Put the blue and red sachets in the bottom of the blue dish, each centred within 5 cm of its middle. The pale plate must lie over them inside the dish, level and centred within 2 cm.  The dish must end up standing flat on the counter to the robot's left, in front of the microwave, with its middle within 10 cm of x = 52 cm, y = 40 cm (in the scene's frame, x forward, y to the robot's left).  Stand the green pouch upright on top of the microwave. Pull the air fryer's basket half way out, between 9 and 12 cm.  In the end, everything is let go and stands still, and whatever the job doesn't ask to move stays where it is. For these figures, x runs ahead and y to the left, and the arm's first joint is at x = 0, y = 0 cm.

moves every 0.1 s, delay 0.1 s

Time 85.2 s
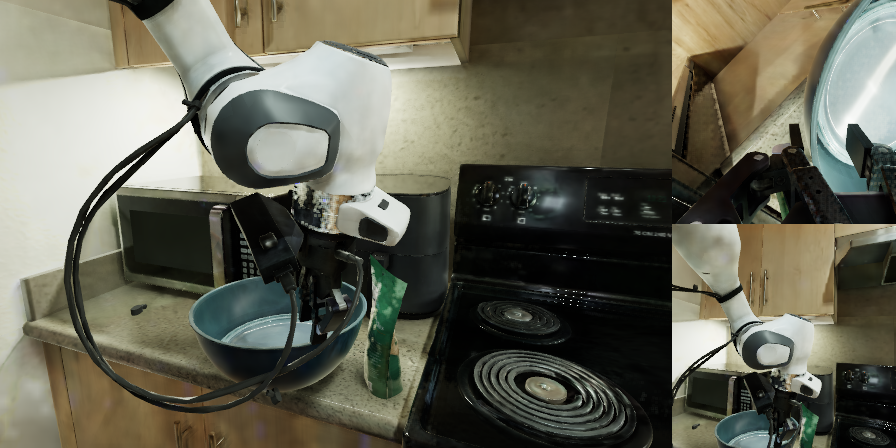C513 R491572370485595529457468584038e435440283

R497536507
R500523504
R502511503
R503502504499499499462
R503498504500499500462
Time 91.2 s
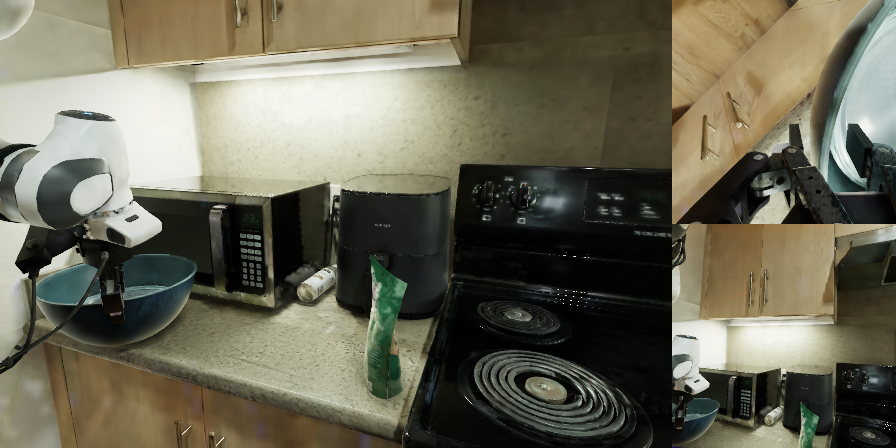C513 R402582407486596526456470585038e424444308

R501497499
R501497499
R500498498
R500498498
R500499498
R500499498
R500500497
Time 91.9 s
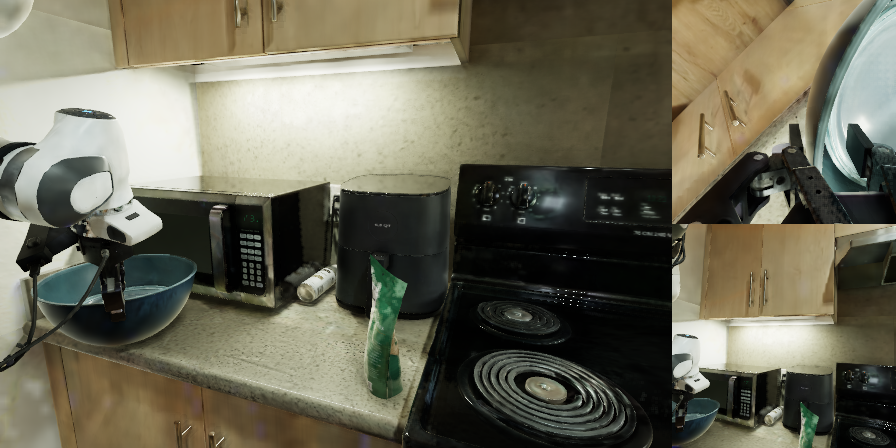C513 R402581407486595527456470585038e424444307

R500500497
R500501497
R500501497
R500501497
R500500498
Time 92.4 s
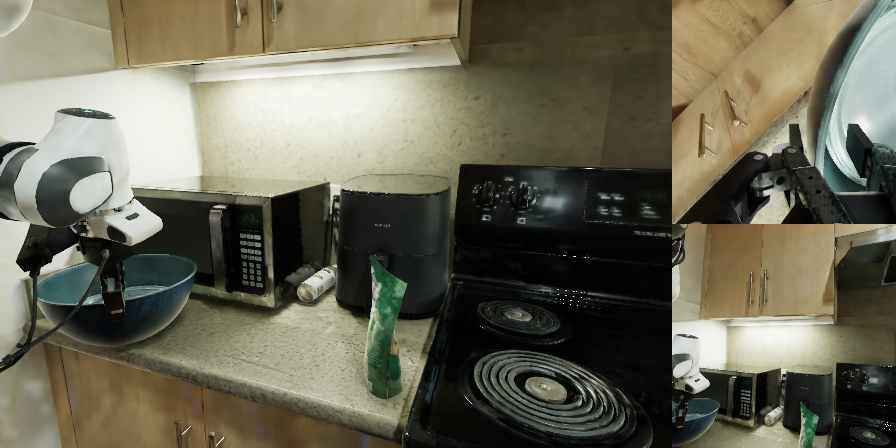C513 R402582407486595526456470585038e424444307

hold
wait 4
R500492498
R501484496
R509467492502495498500
R518452488504490495500
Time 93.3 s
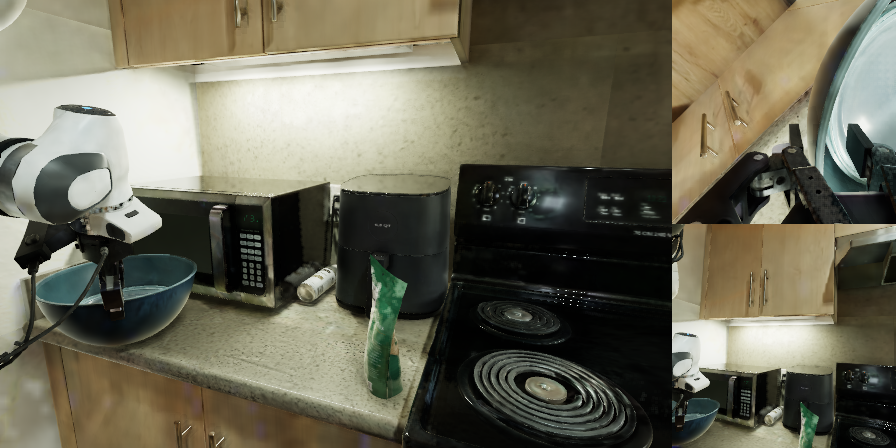C513 R402580406485595526455470584038e424443304

R543452484507483492500
R566457481509478489500
R583467479510476488500
R589475478510475488500
R589479478509475488506
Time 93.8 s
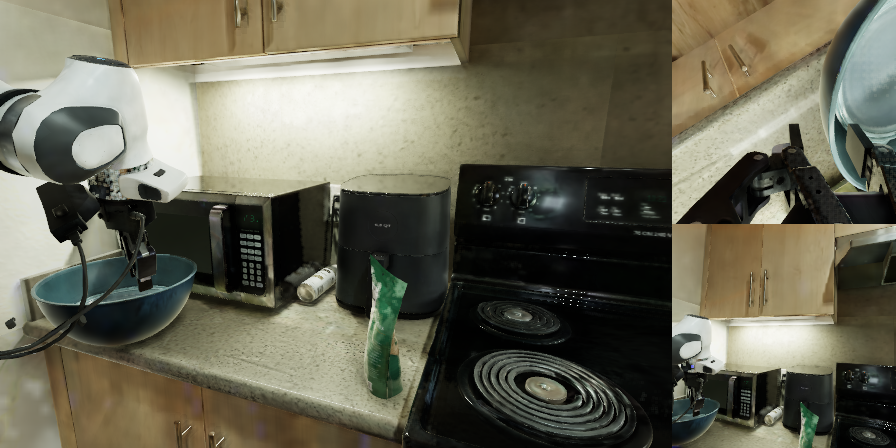C513 R424564401489594533431469565038e425440284

R587480480509475488506
R585479481509475488506
R584479482510474488500
R585479483510474488500
R586479483509474488500
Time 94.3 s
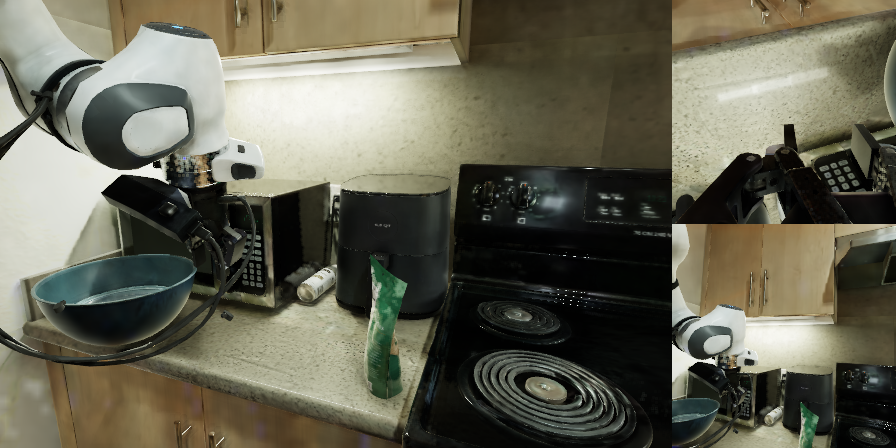C513 R456556394491590542410474536045e430441272

R586479484509474487500
R587478486509473487500
R588478488509473486500
R590478490509473486500
R592482492508473485506
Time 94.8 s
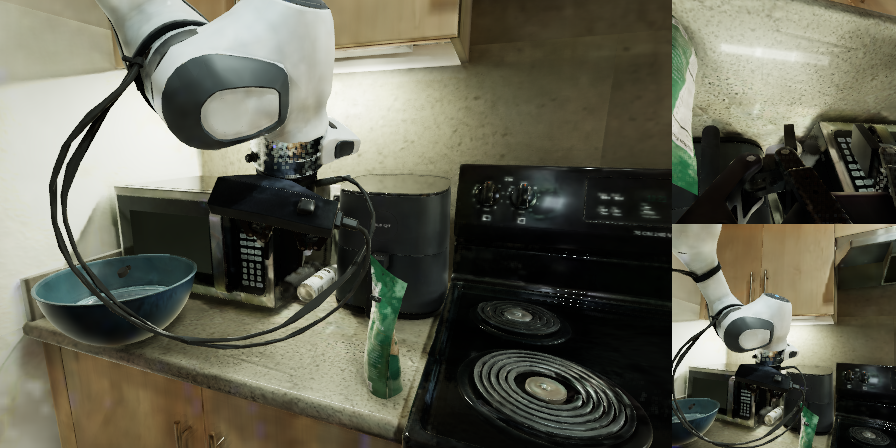C513 R486548386488585551401485502045e438443265

R594486495508474485506
R587499503505481488500
R580510510501489491500
R564516515497494493500
R552518516495497492500
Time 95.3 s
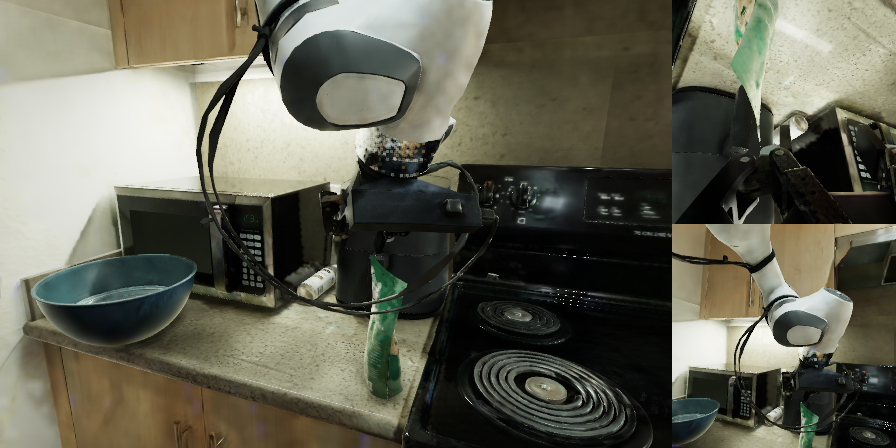C513 R511546384482579559403494478051e446443270

R539513513494499492500
R530509508494500493500
R524504503495500494500
R522501499496501495500
R520500498497501496500
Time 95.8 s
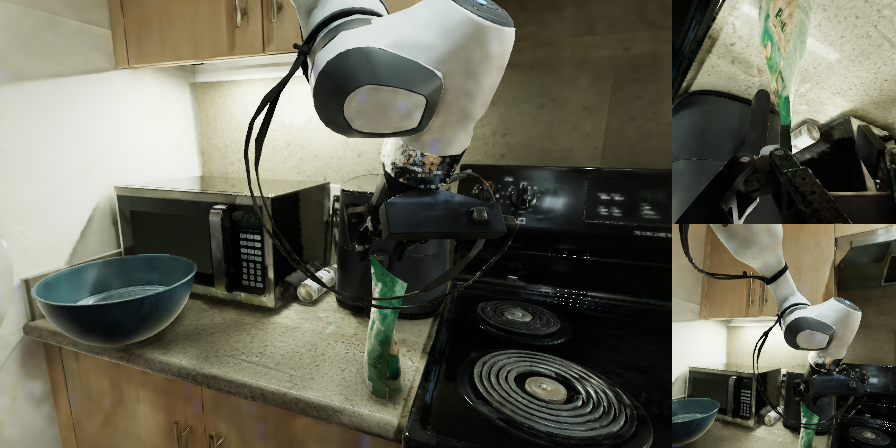C513 R516549387484581556403497476051e447442282

R519499497498501496500
R516500498498501497500
R510501499498500497500
R505502501
R501502501
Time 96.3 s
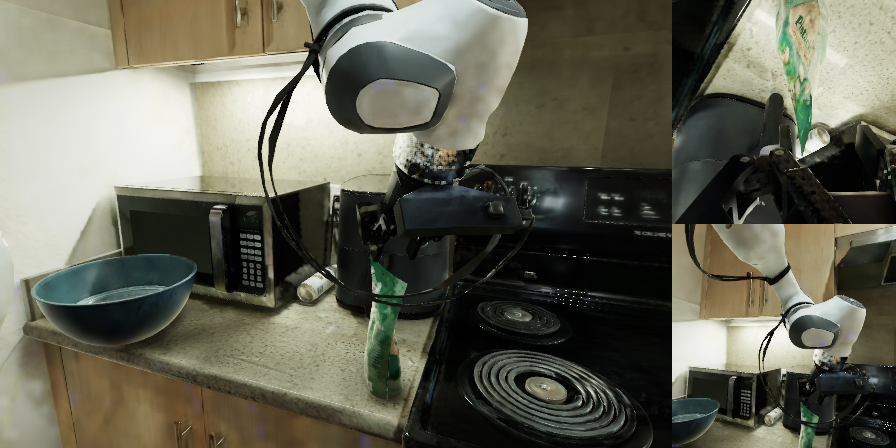C513 R521549387487583555403500477051e447442285

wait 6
R499499499
R499499499
R499499499
hold
hold
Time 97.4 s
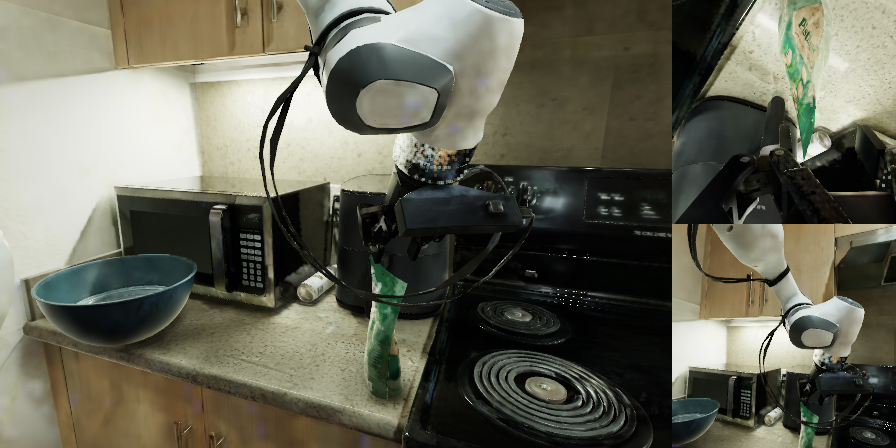C513 R521549387487583554403500477051e447442286

hold
hold
R499501498
R499502498
hold
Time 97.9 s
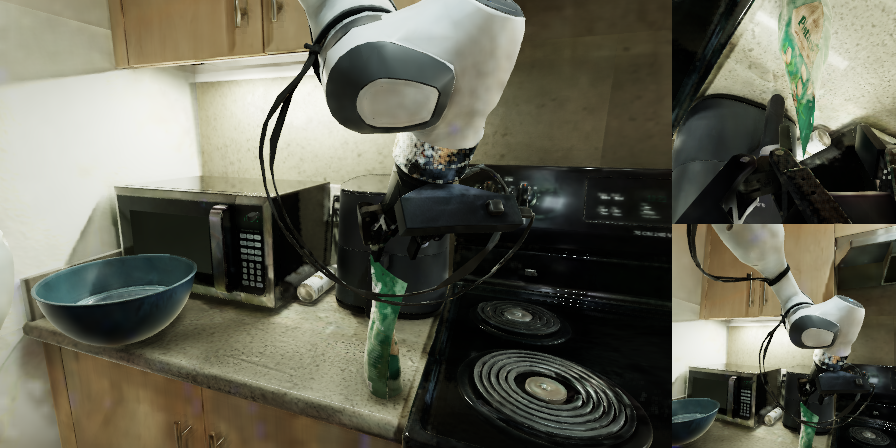C513 R521549387487583554403500477051e447442285

hold
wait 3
R499508506500499500500
R498516512500497500500
R496529521500496500500
R496540527499497500500
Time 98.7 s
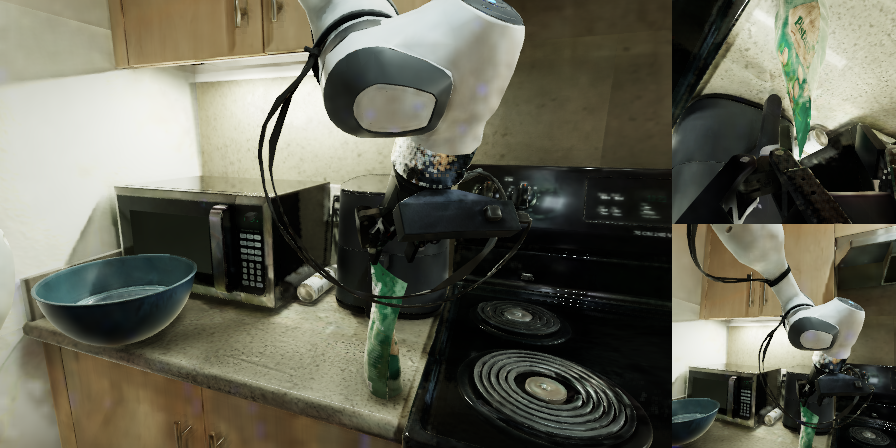C513 R519552388484581556403499475051e446443290

R500540528497498498500
R504536527496498496500
R505524522496498496500
R506513516498498498500
R507505511
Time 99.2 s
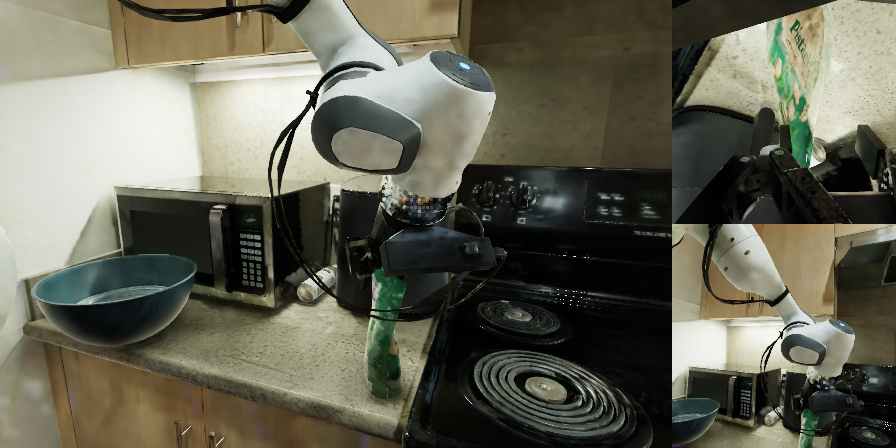C513 R517563393485583553403499474051e441445308

R507499509
R506497508502500500460
R504497509502500500460
R503499508502499500460
R501501505501499500461
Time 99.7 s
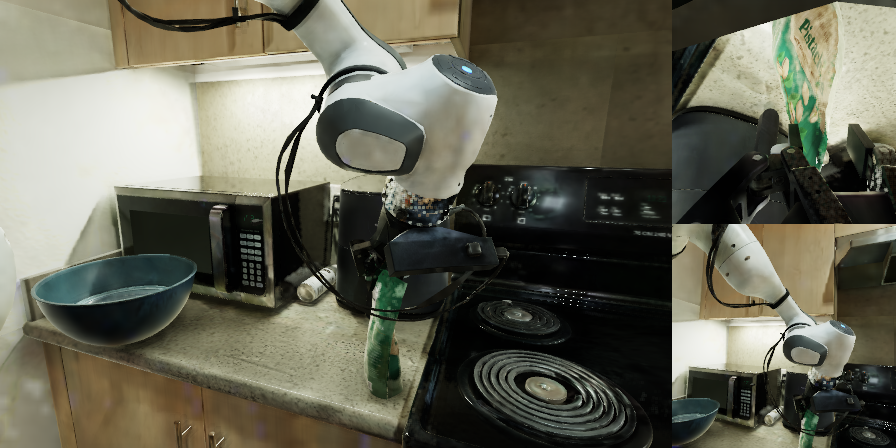C513 R518563395485583554404499474030e440446312

R501502502500500500470
R500502501499500500479
R499502500499500500488
R499502499499500500491
R500502499499500500491
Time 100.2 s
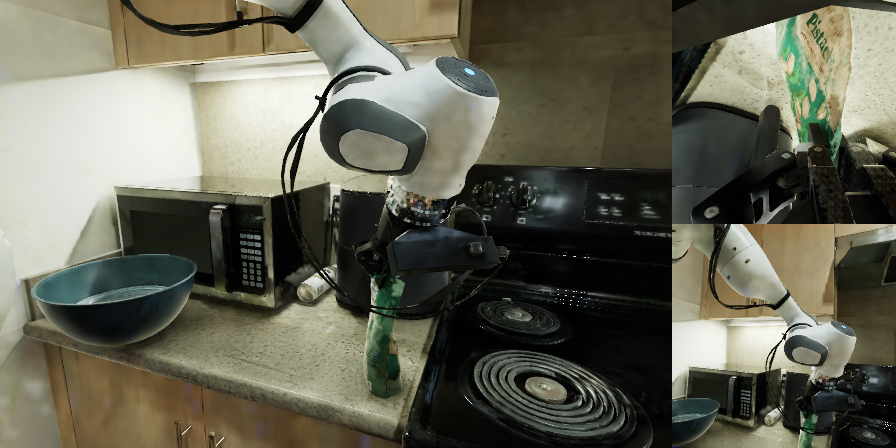C513 R519563396484583554404499473009e440447313

R500502499499501500491
R500502499
R500502499
R500502499
R500502499
R500502499
R500502499
R500502499
R500502499
R500502499
R500502499
R500502499
R500502499
R499493499
R499485499
R494464501500502500491
R488443504500504499491
R478420510503507500491
R466405514508509502491
R458399514511510504491
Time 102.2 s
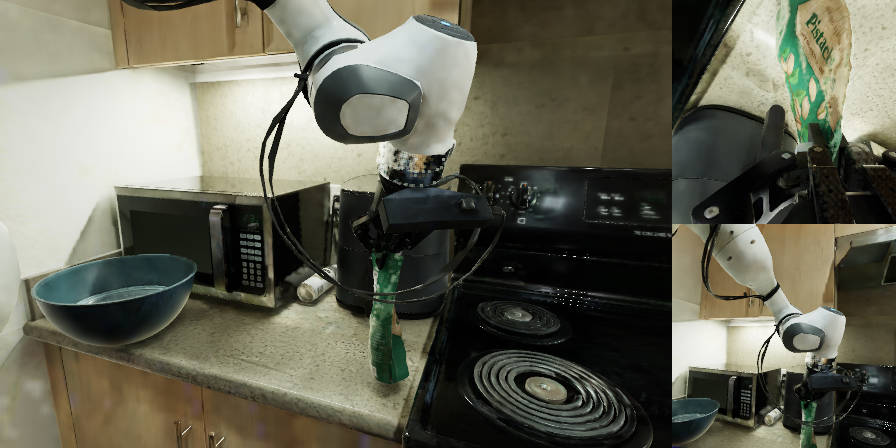C513 R517550398491589546402501479009e442443298

R456396512512510504491
R459398509510511502491
R461403507507511501491
R457412509504511501491
R455418511502511501491
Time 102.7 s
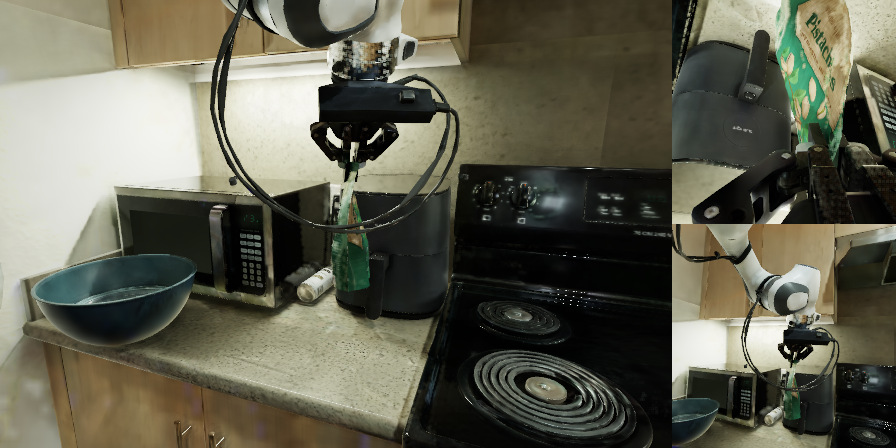C513 R502515406496584554400500492009e442442273

R451425519501512501491
R449431524501513501491
R444444532500514500491
R442453537500514500491
R441467542500513499491
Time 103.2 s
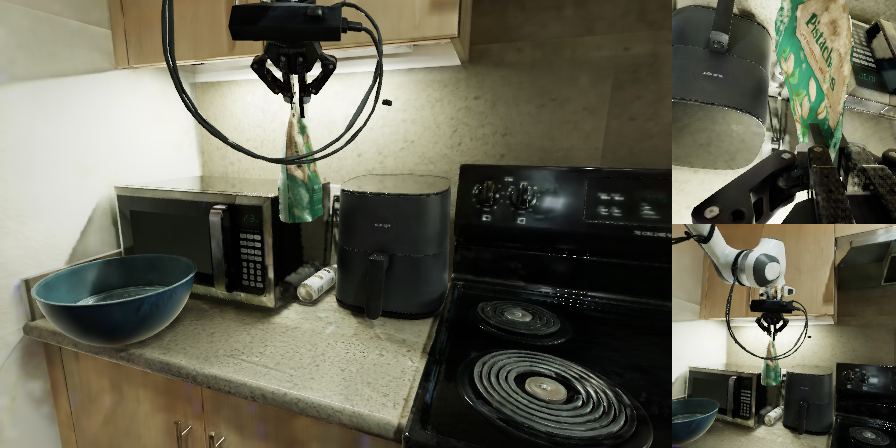C513 R479493418503583556400499506009e435441271

R442476547499513499491
R444483551499513499491
R444486554500513499491
R445486556501513499491
R444485557501513498491
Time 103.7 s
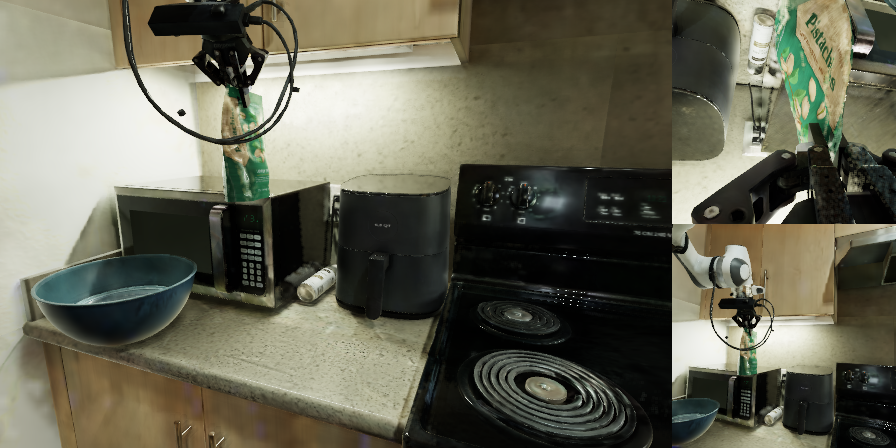C513 R454491435509584554402499518009e431440282

R444483557501513498491
R443481558501513498491
R447481563501513499491
R451481569502513499491
R466483579502510499491
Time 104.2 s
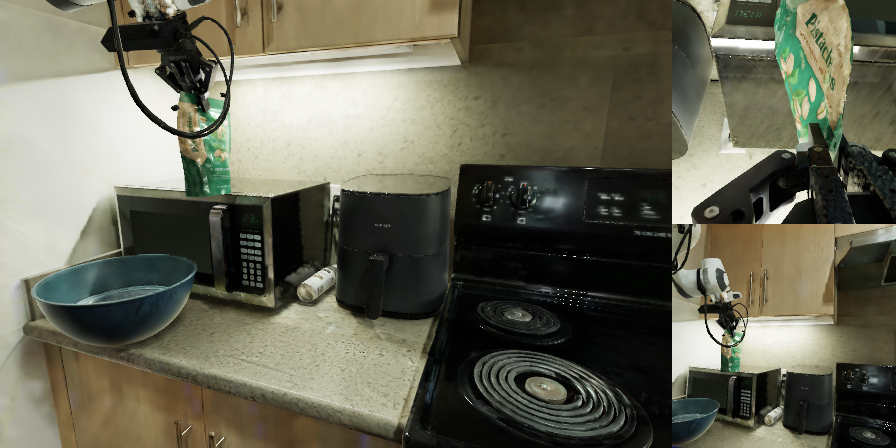C513 R430491455516584551405499531009e427443302

R479485588502507498491
R493486585502505498491
R501487580502503498491
R503490561502503497491
R502494544502502497491
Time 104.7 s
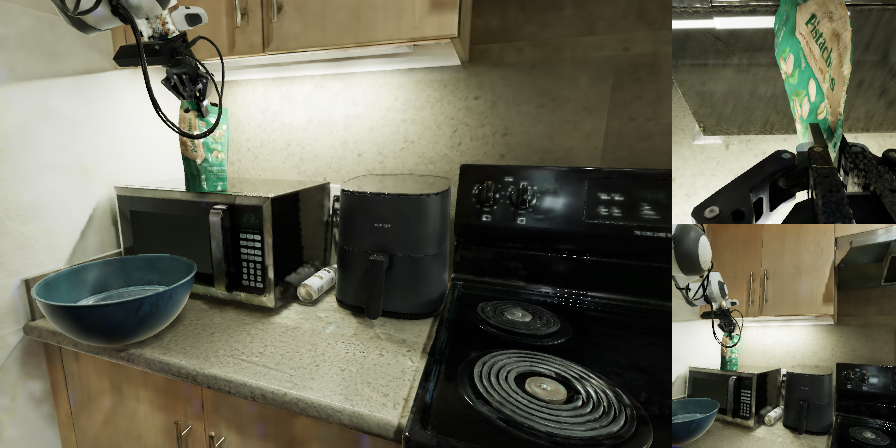C513 R423493484518585550408497538009e426456331

R500498526502500496491
R498502514501500496491
R499501505500500496491
R499500501500500496491
R499500500499500496491
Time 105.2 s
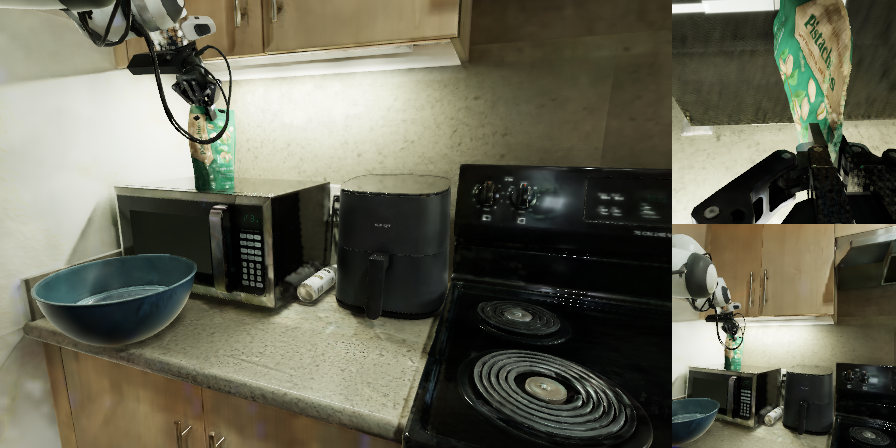C513 R423494491518584552408497538009e426463340

R499500500499500496491
R499500499499500496540
R499500499499500496540
R500500499499500496540
R500495498500500496533
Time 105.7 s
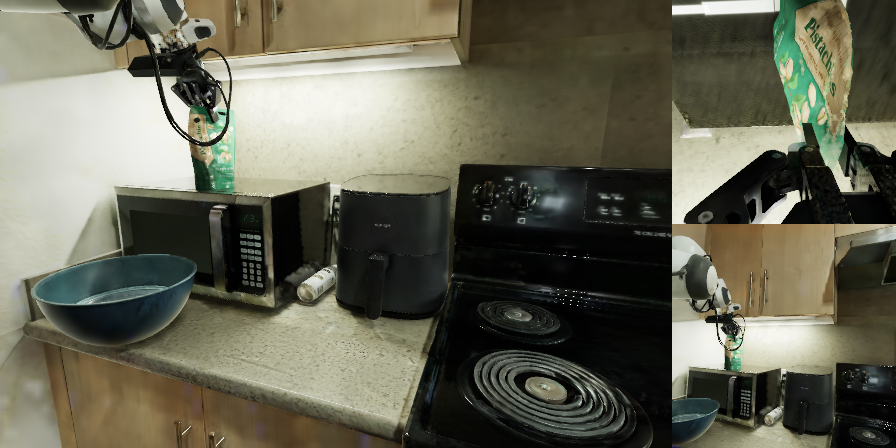C513 R423497491519584551408497538028e425464340

R501489497501500497524
R501487497501500498515
R502490497501501498507
R503494497
R502498497
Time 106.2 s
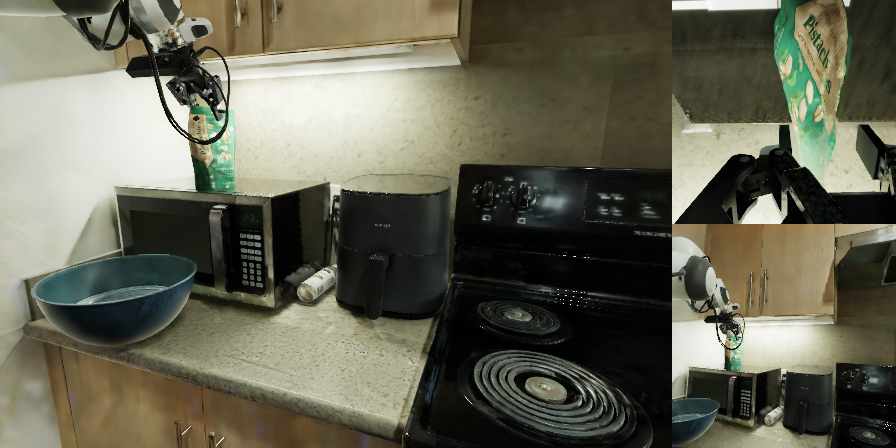C513 R423494491521583552408500538052e425464341

R501500497
R501501498
R500502498
R500502498
R499502498
R499502498
R499501498
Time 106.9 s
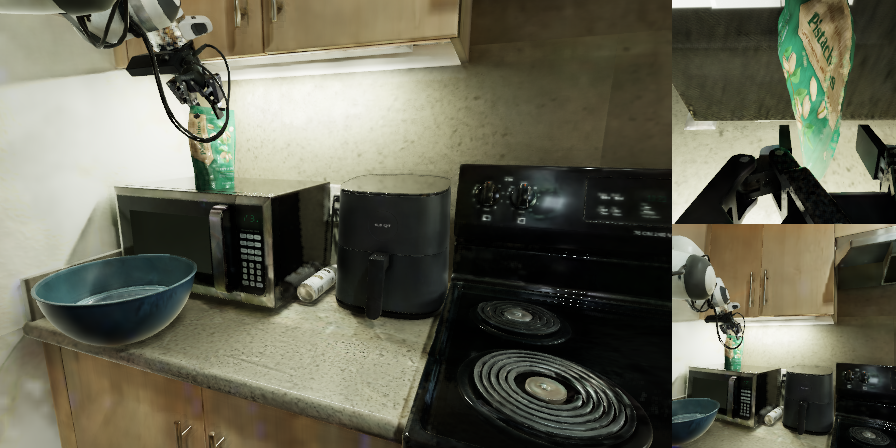C513 R423494491522583551408500538052e424464340

hold
hold
hold
hold
hold
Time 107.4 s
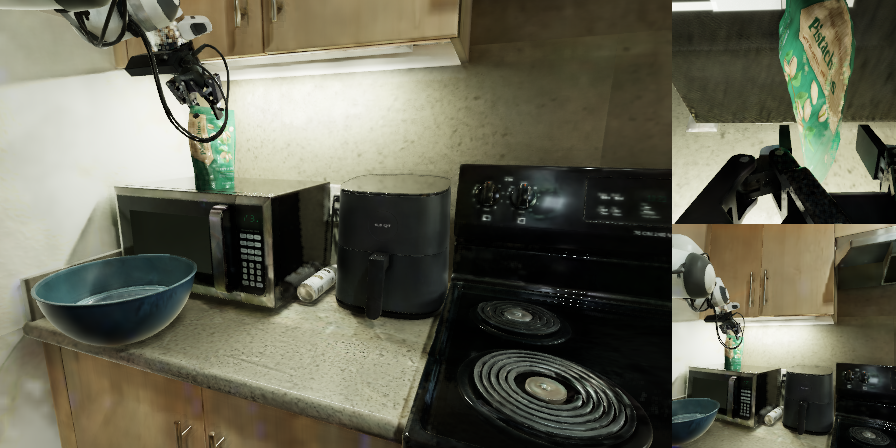C513 R423494490522583551408500539052e425463340

R500500502
R500500502
R500500502
R500500502
R500500502
R500500502
R500500502
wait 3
R499493497
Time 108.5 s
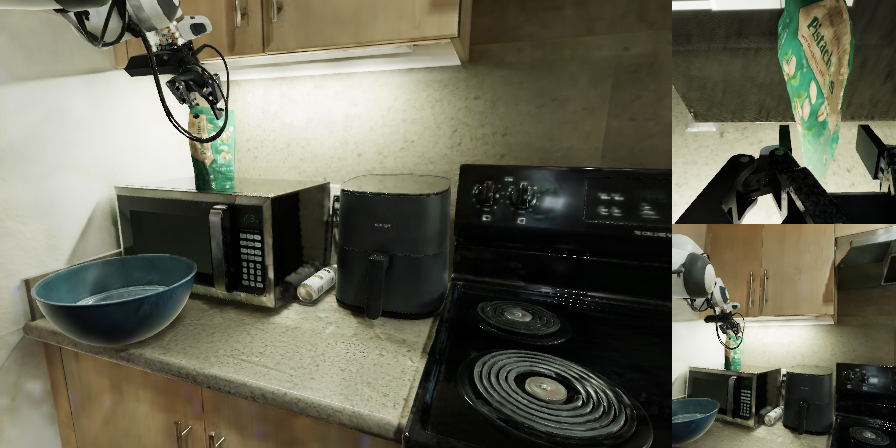C513 R423494490522583551408500539052e424462339

R497486492
R492477474
R487471455
R482478431
R480488412
R489504401498500500500
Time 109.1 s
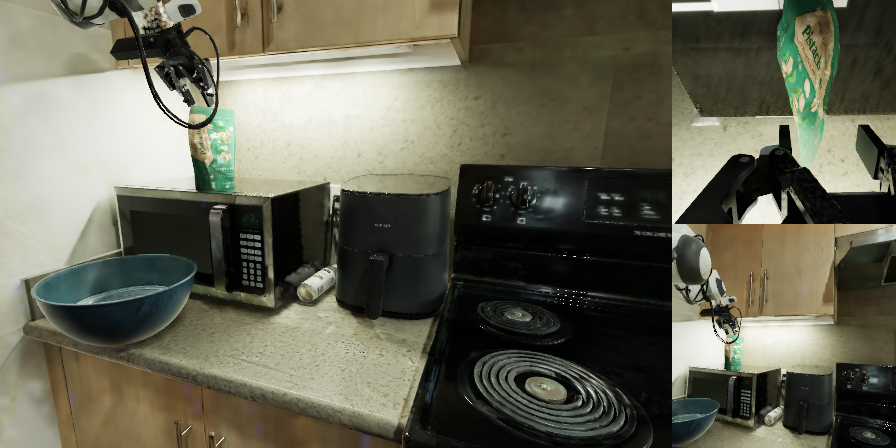C513 R419486481521582553408499539052e424456330

R499517395497500500500
R522535402496499500500
R540550412494499501500
R556557429495499503500
R564558442495498504500
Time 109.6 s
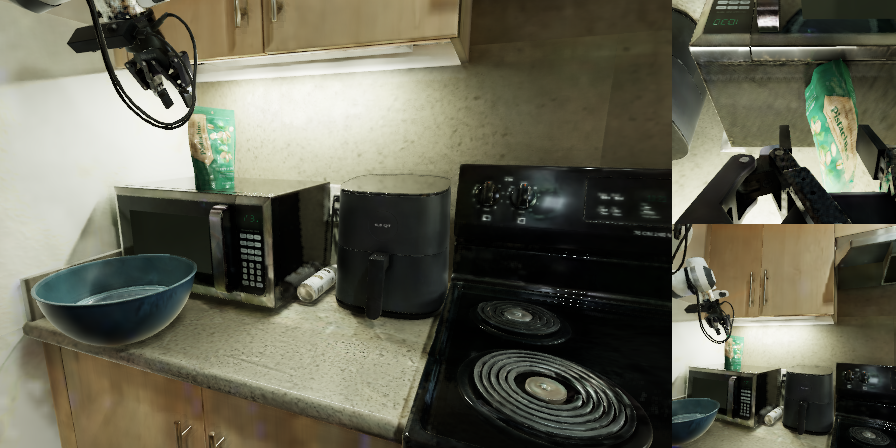C513 R422492451522584550408501539052e426442301

R567555453495497504505
R566552461495497504505
R564549467496496503500
R563547472496496503500
R563546475496496503500
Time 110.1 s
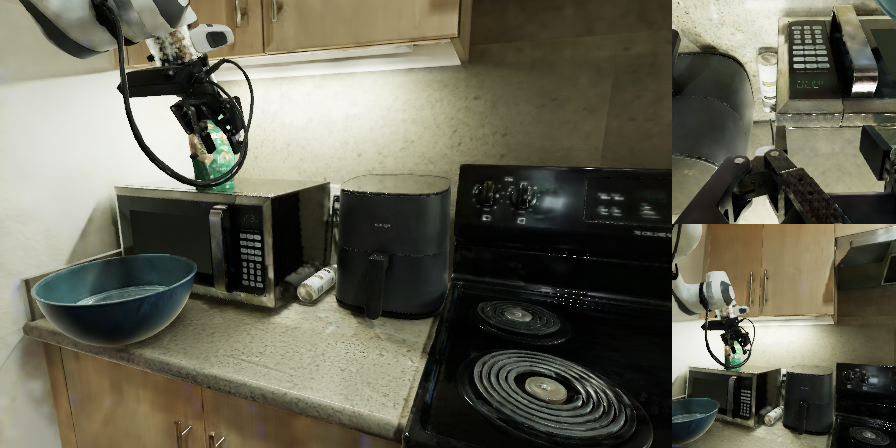C513 R452517434520588543408502539057e430440289

R563545477496496503500
R564544479497496503500
R565545482497496503500
R567546487497496503500
R569547491496496503500
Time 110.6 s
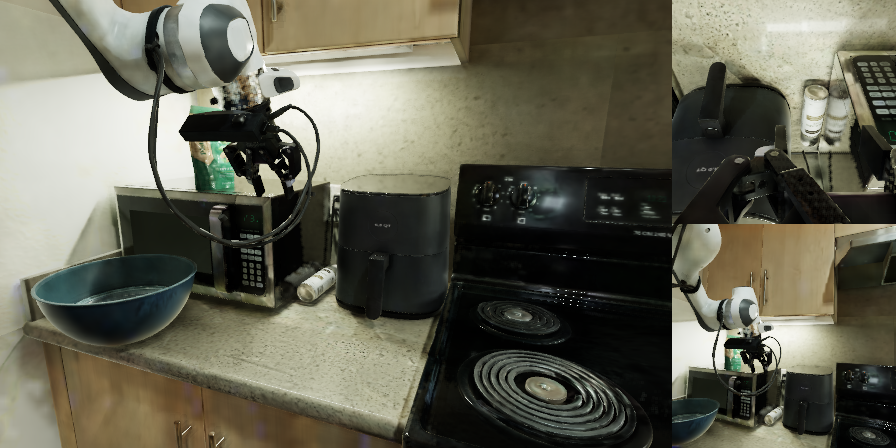C513 R474534423517591539408501538057e433441290

R572547499496496502500
R574548505496496501500
R571551517497496501505
R568555528497496500505
R557555536498497500500
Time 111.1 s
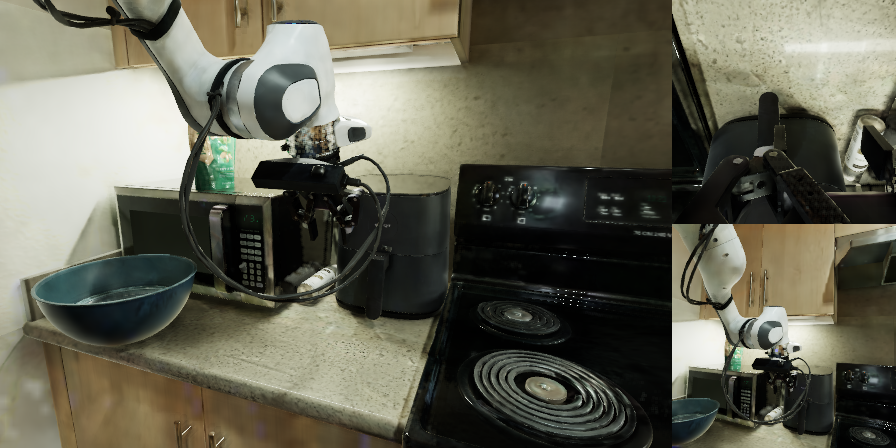C513 R502555417512593534407499537062e439444305

R546555541499497499500
R532544540500497499500
R521533537501497499500
R512517530502497500500
R508505524502497500500
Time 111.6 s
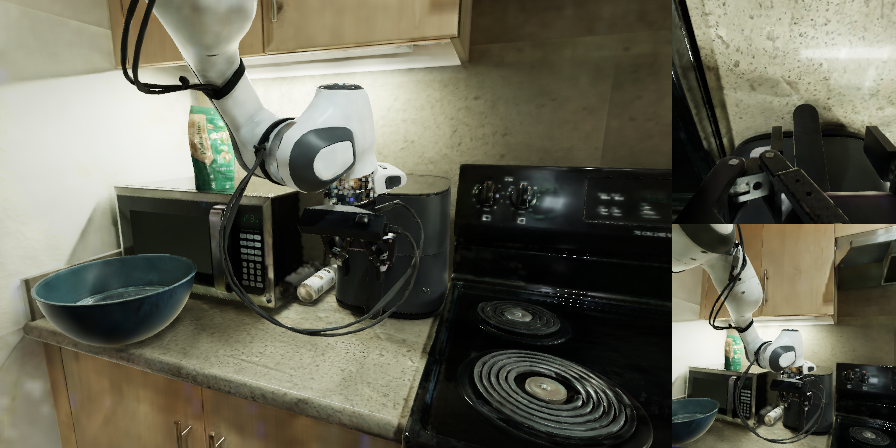C513 R513571423513594531407501537062e444452322

R505498519503497501500
R504495516503497501500
R503495514502497501500
R503496514502497501500
R502498512
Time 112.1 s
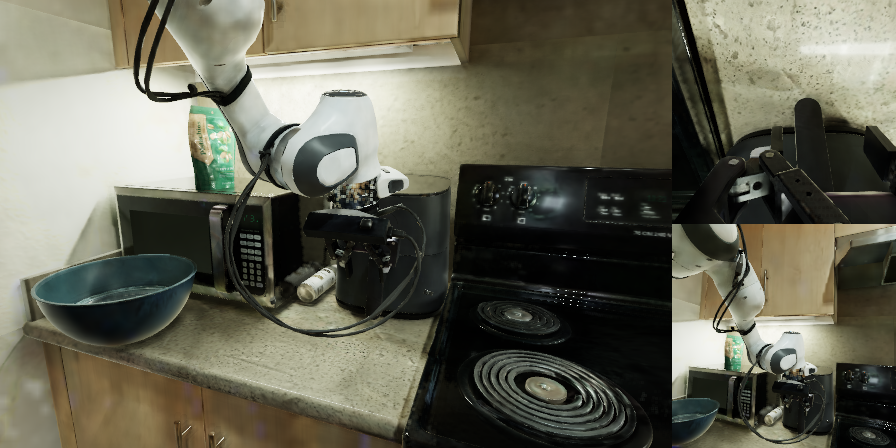C513 R515572426513594533407500536062e446454325

R500501508
R500502504
R499502500
hold
R499499498
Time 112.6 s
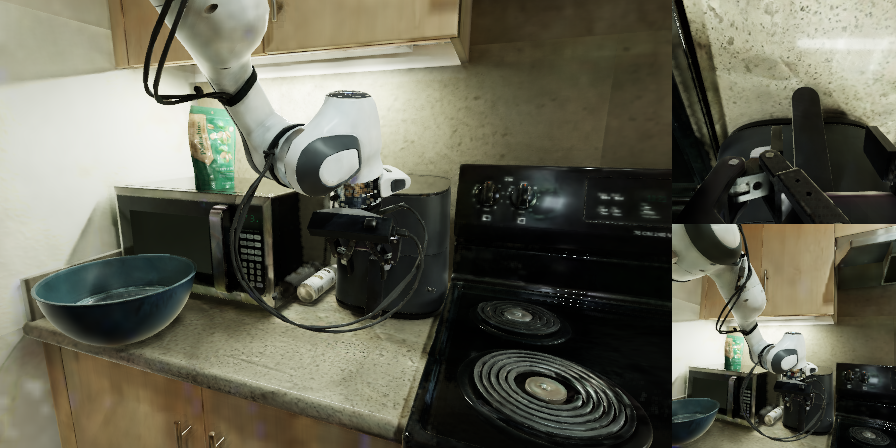C513 R515572428512593534406500534062e446455326

R499499498
R499499499
R499499499
R499499499
R499499499
R499499499
R499499499
R499499499
R499499499
R499499499
R499499499
R499499499
R499499499
R501504507
R504510515
R510518530
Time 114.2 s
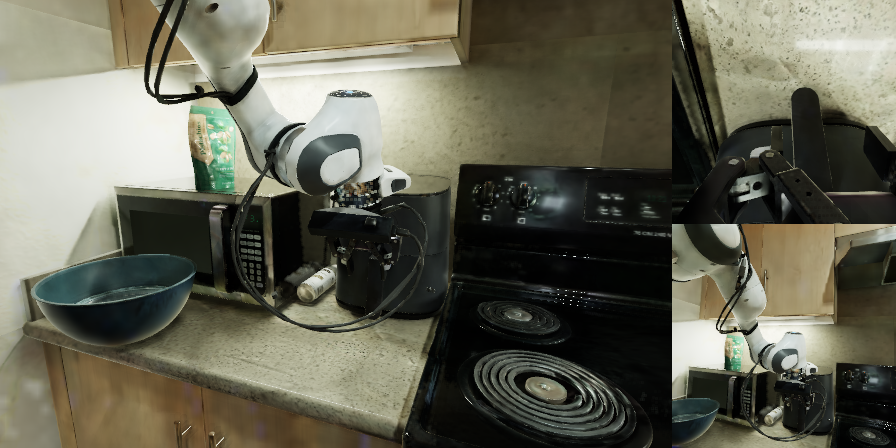C513 R515572429511594533406499534062e447456327

R517526543
R520529545
R521529542
R517522530
R512515520
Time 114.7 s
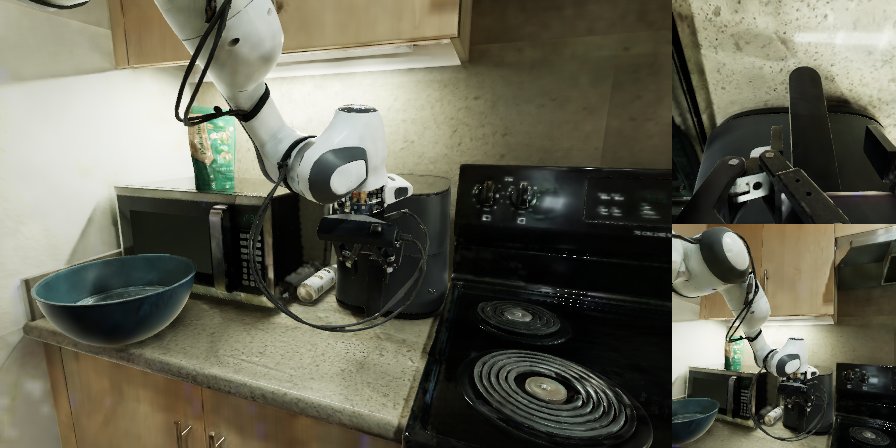C513 R518578440511594533406499533062e449462335

R508509513
R505505509
R504505507500502500460
R504505506500502500460
R504506505500502500460
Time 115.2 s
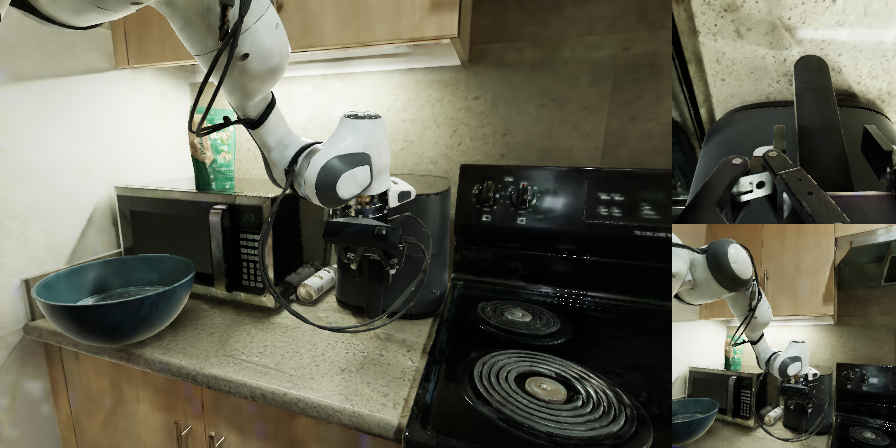C513 R520579442511594534406500533050e451465338

R503505503500502500460
R502504502500501500460
R500502502500501499465
R500502502500501499465
R500502502500501499465
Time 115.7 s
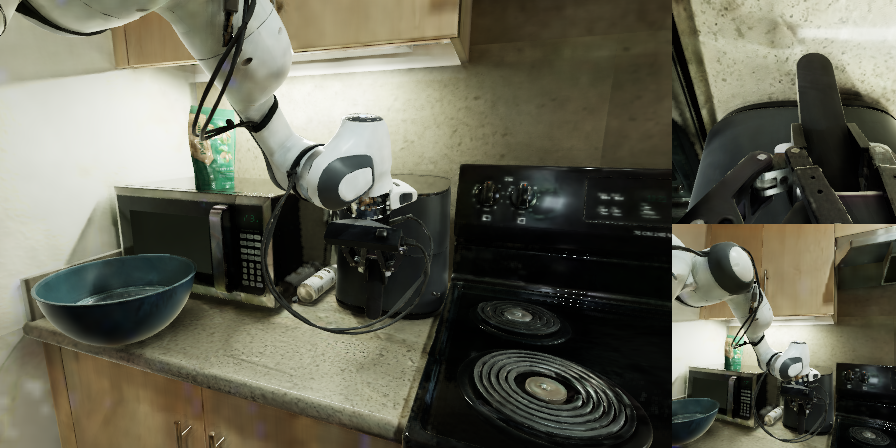C513 R521580442511594533406499534034e451465338

R500502502
R500502502
R500502502
R500502502
R500502502
R500502502
R500502502
R500502502
R500502502
R500502502
R500502502
R500502502
R497502495
R495502488
R491502476
R487502465
R483502453
R480502444
R478502439
R477502437
